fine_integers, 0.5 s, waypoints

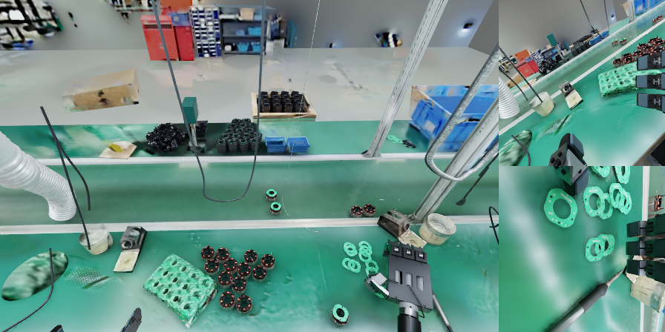R 396 -439 24, 15 -11 -98, -49 86 -17, 97, tips -115 -48 141, -146 -156 135, -122 -179 135, -95 -196 128. L 218 409 141, 89 29 -35, 30 -95 -3, 114, tips -111 41 144, -161 174 130, -136 197 130, -109 215 122. Base. Camera 41 2 816, 75 0 -66, 0 -100 0
39601,-43885,2447,-7782,29168,-2247,9672,-11540,-4811,14070,-14573,-15588,13541,-12209,-17859,13548,-9508,-19566,12781,21844,40933,14088,-24091,-3491,-16549,11400,-11137,4138,14416,-16100,17441,12985,-13599,19690,12967,-10873,21475,12159,0,0,0

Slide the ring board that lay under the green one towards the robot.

39081,-44202,2398,-7781,29190,-2284,9608,-11514,-4835,14062,-14603,-15621,13527,-12226,-17879,13539,-9547,-19616,12761,21852,40916,14090,-24093,-3493,-16542,11400,-11164,4144,14411,-16060,17399,13007,-13548,19631,12995,-10868,21470,12162,-1,0,1
